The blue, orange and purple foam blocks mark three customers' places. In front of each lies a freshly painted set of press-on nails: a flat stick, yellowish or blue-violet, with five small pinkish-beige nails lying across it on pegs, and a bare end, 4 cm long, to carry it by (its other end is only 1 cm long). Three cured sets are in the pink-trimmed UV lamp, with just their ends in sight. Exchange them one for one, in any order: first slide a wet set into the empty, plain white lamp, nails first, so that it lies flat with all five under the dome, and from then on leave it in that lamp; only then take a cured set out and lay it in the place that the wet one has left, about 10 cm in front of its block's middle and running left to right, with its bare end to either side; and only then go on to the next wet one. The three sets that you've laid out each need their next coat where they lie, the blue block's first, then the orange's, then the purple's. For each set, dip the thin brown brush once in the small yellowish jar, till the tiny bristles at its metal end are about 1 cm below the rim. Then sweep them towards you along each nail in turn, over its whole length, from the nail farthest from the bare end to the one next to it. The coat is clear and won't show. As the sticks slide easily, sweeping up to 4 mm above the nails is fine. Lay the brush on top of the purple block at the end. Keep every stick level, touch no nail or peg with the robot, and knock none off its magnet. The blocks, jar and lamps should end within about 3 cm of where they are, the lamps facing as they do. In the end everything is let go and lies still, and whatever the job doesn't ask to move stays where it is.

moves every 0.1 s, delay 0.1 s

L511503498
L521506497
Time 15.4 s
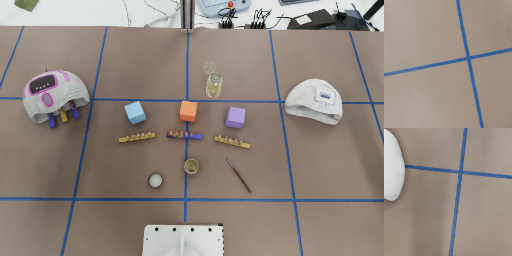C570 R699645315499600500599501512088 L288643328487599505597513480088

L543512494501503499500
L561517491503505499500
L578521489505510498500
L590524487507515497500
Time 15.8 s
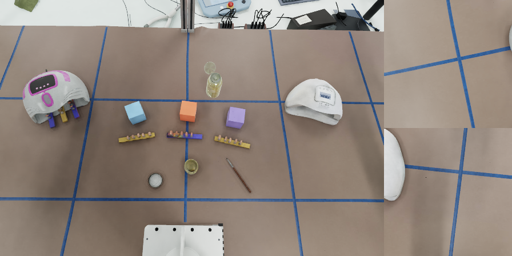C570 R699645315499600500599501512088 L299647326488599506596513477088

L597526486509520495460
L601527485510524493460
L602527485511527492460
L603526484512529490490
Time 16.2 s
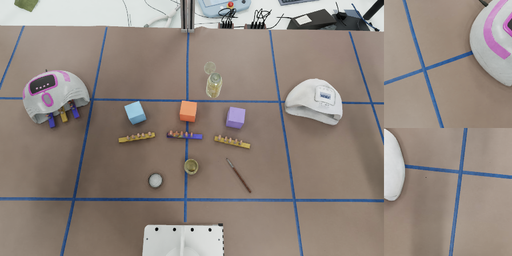C570 R699645315499600500599501512088 L322653323494599515592512462080

L602526484512531489460
L602525484512533487474
L601525484512534486488
L601525484511535485490
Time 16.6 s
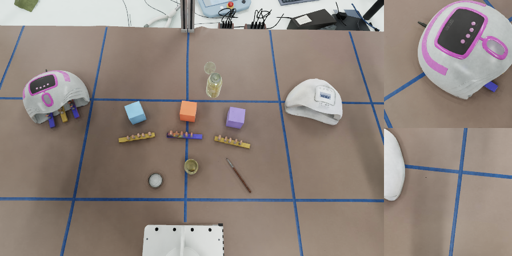C570 R699645315499600500599501512088 L347659319508597525580508440044

L600526483510535484495
L600527483509535484500
L601527483508534483500
L601527483507534483500
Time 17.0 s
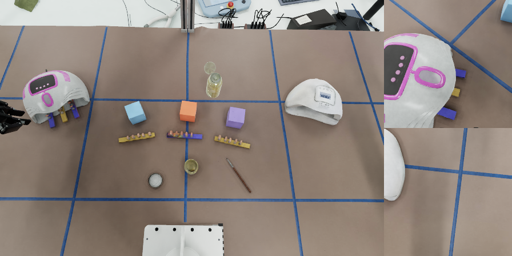C570 R699645315499600500599501512088 L370666316528592527560505420039

L602528483506532484500
L602529483504531484500
L603530483503528485500
L604531483502526486500
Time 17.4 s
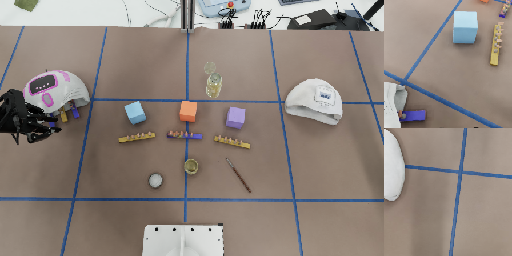C570 R699645315499600500599501512088 L395673312547586521537502407039

L600532484501521489500
L596532485501517491500
L580529488500511494500
L566527492500507496500
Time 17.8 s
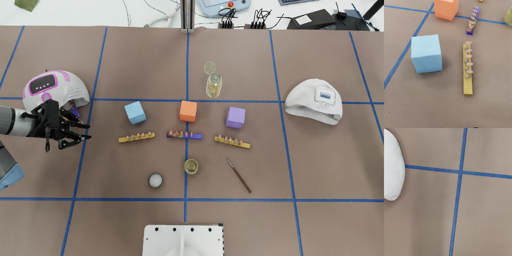C570 R699645315499600500599501512088 L418680308557581512521500402039

L545519495500504498500
L528513497
L516507498
L508504499
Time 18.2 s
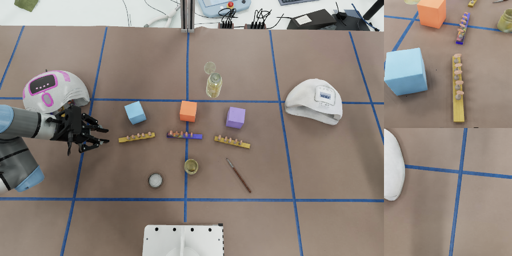C570 R699645315499600500599501512088 L428685306559580510518500402039

L504502499
L502501500
hold
hold
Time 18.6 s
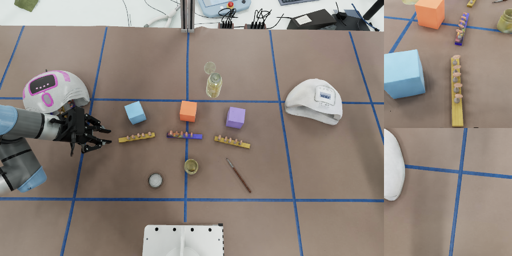C570 R699645315499600500599501512088 L429685306559580510518500402039

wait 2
L511514501
L523529502
L525535503
L525535503
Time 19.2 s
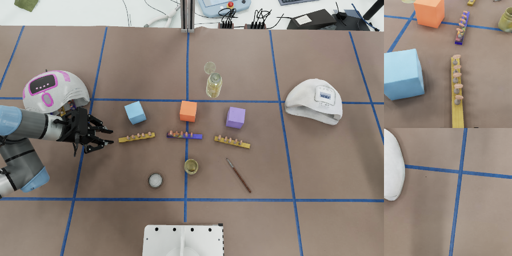C570 R699645315499600500599501512088 L432689307559580510517500402039

L517526502
L511516501
L506509500
L503504500
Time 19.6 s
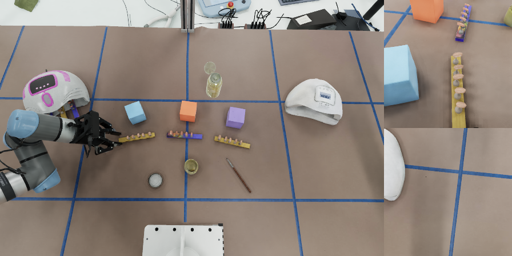C570 R699645315499600500599501512088 L436695307559580510517500402039

L501502500500500500462
L501501500500500500462
L500500500500500500462
hold
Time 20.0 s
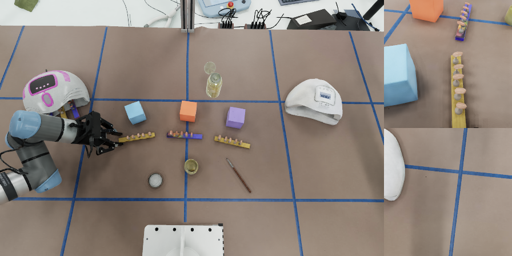C570 R699645315499600500599501512088 L436696307559580510518500402029

L500500500500500500472
L500500500500500500484
L501489500500500500484
L502479499500500500484
L517465498
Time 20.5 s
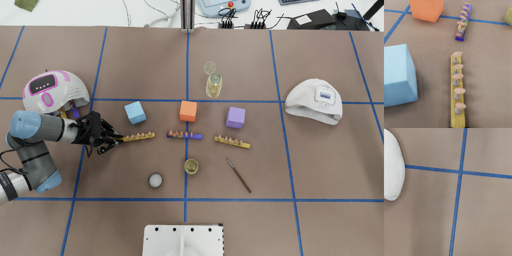C570 R699645315499600500599501512088 L437695307559580510517500402017

L530455497
L554456494
L574460492
L591469490
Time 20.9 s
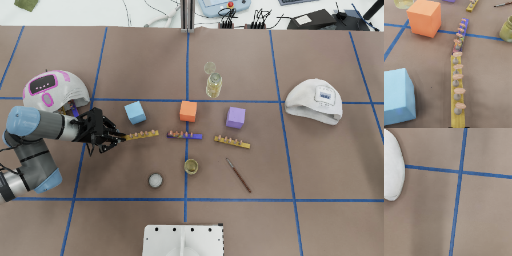C570 R699645315499600500599501512088 L445685306559580510518500402017

L602477488500499500490
L607484487
L610489487500498500490
L612492486
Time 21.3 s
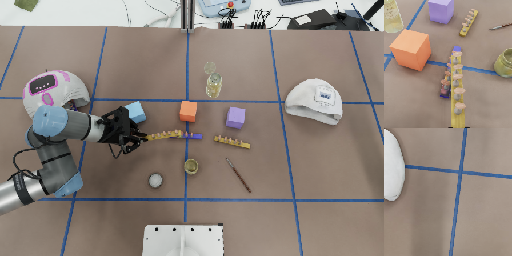C570 R699645315499600500599501512088 L470680303559580511518500402017

L612494486500498500490
L612497486
L612498486500498500490
L612499487500497500490
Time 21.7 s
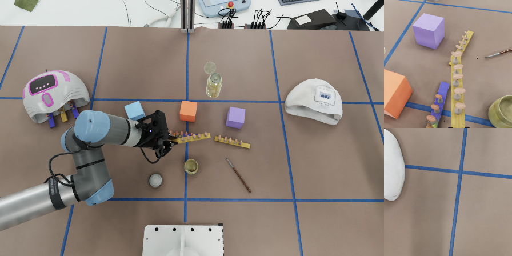C570 R699645315499600500599501512088 L497679300559580512520500402017

L612499487
L612500487
L613500487500498500490
L613501486
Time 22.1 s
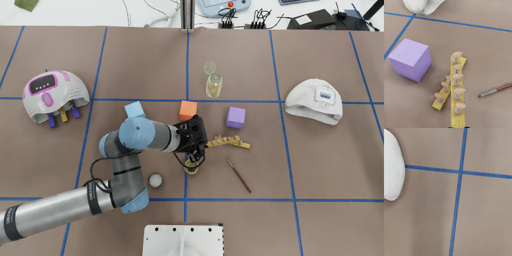C570 R699645315499600500599501512088 L524679297559580513522500402017

L613501486500498500490
L612503486
L612505486
L604513488
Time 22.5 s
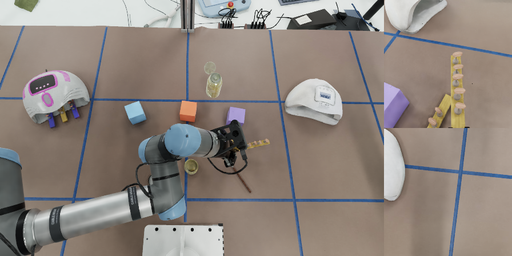C570 R699645315499600500599501512088 L550680293558580514523500403017

L596521489
L573528491
L552533493
L531526495
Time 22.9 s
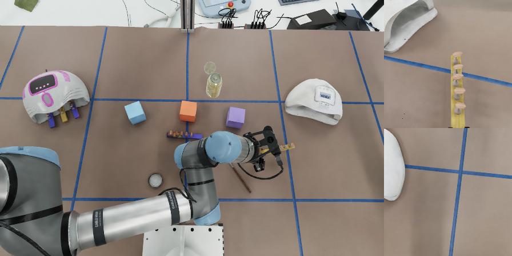C570 R699645315499600500599501512088 L572686291558580514523500403017

L517518497
L509510499
L504505500
L502502500
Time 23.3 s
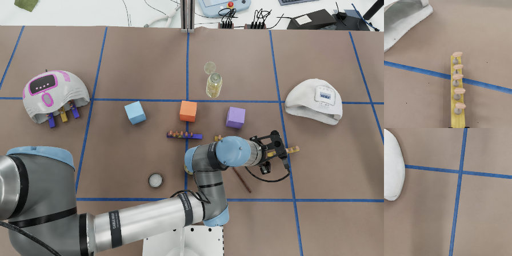C570 R699645315499600500599501512088 L576691290558580514523500403017

hold
hold
hold
hold
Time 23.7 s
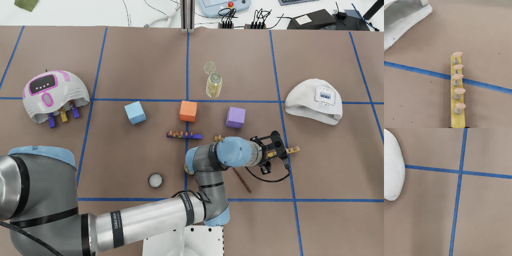C570 R699645315499600500599501512088 L576691290558580514523500403017

L500506500500499500490
L500513500
L500517500
L500518500
L500514500
L500509500
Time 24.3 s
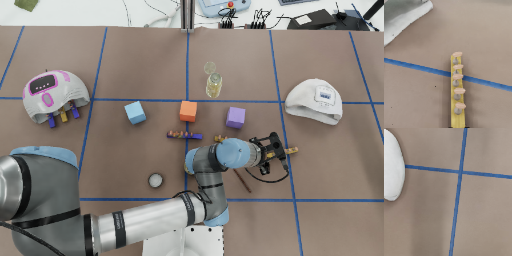C570 R699645315499600500599501512088 L576695290558580514524500403017

L500506500500499501518
L500503500500499501518
L500502500500499501518
L499502500500500501518
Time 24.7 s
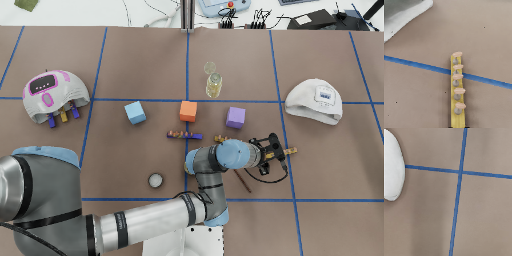C570 R699645315499600500599501512088 L576696290558580515525500403018

L499501500500500500516
hold
hold
hold
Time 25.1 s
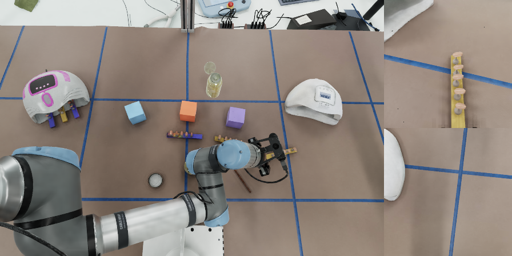C570 R699645315499600500599501512088 L576696290558580515525500403035

R488503497 L492492498
R477506495 L484484496
R453513490502504500500 L466472498
R433518486504508500500 L450462500500498500500
R416523482507515500500 L430460507500494500500
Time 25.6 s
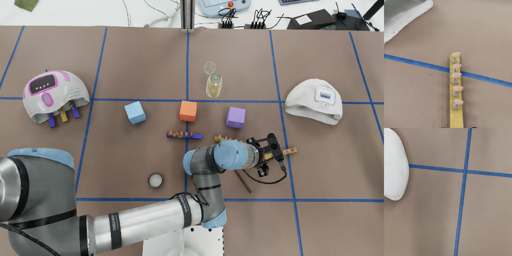C570 R692647314499600500599501510088 L572692289558580515525500403035

R404525479509521500500 L413461513500489500500
R398526478512527500460 L401468517500483500500
R396526477514532499460 L394475520500478500500
R396526478517536498460 L391481522500473500504
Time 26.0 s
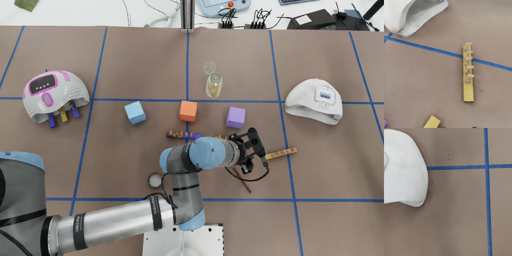C570 R670653310501600508600500492088 L551683292556580520534500406035

R396525478518539497490 L389486523500470500500
R398525478519541495465 L389490523500467500500
R398524478519542494481 L390492523501465500500
R400524478518543492491 L390494523501462500500
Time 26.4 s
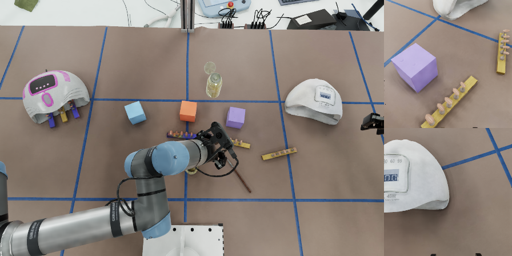C570 R645660305511597521592499460048 L525681297549580533557500418039

R401524478518544491491 L391495522501461500500
R400524477517543489500 L392496521500460500500
R400525477516543487500 L393496521500459500500
R399526476514541486500 L393497521500458500500
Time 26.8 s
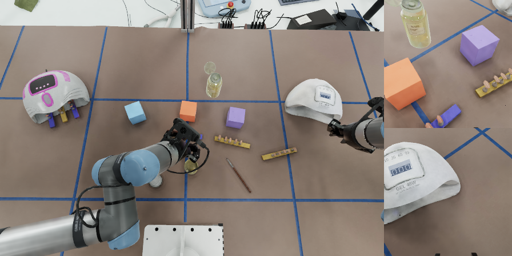C570 R622667300528592527571499429038 L499680303536580548580500440039

R399526475512539486500 L393497520501458500500
R397527474510536486500 L393498520501458500500
R396529474508534486500 L393498520501458500500
R398530474506529488500 L392497521501458500500
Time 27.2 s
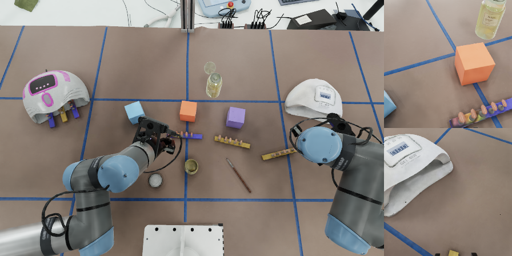C570 R598674295547585523544500410038 L474680308517581557596500471039

R399531475504524489500 L392497521501459500500
R416531479503517493500 L391497521501460500500
R432530483502510495500 L390498521501462500500
R455523489501506497500 L389498521501464500500
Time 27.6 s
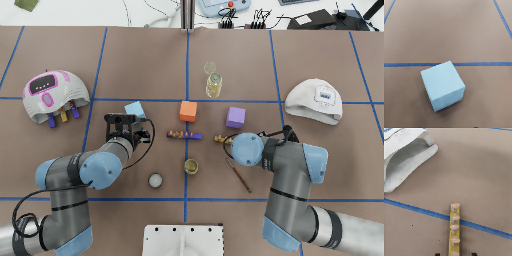C570 R575681290557581516526500404038 L448680313497580559600500505039

R472515493 L388498521501466500500
R485509496 L387499521501469500500
R492504498 L387499521501472500500
R496502499 L390502521500477500500
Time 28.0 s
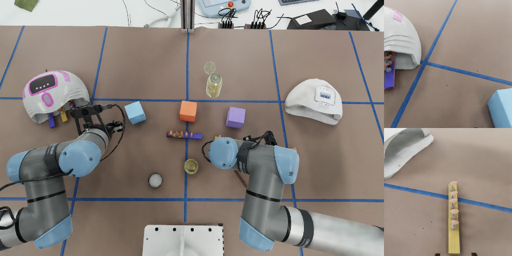C570 R569685288559580514524500403038 L421680318481580557595500532039

R498501499 L394505522500482500500
L414511522500488500500
L432517521500493500500
L455514516500496500500
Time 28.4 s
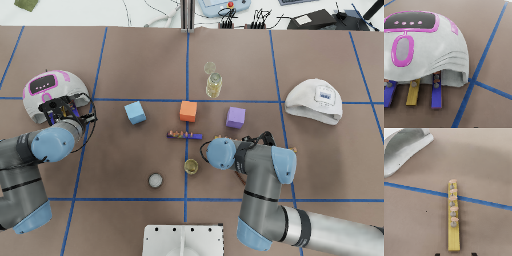C570 R568685288559580514524500403038 L398682324473580554589500545039

L473510511
L485506506
L492503503
L496501502
